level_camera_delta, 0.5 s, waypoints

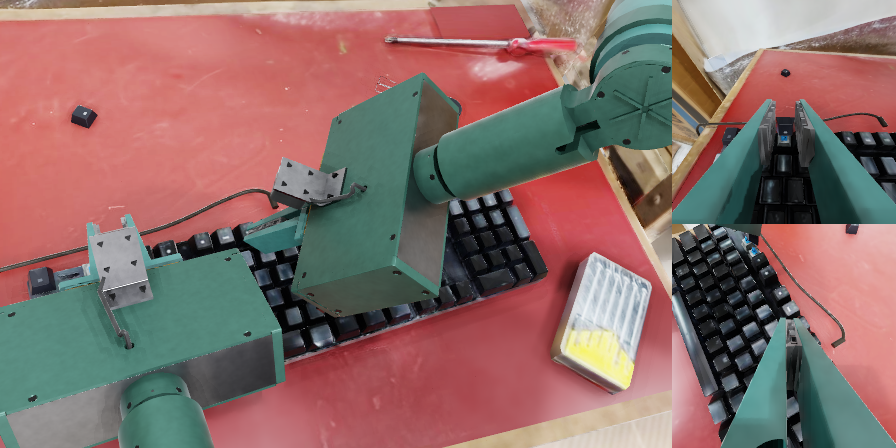R 33 454 238, -56 82 11, 18 0 98, 0. L -81 441 216, -31 50 81, 93 0 36, 17. Camera 509, 17 86 48, 98 -19 0

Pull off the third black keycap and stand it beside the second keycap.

R500500500 L501486502499500499486
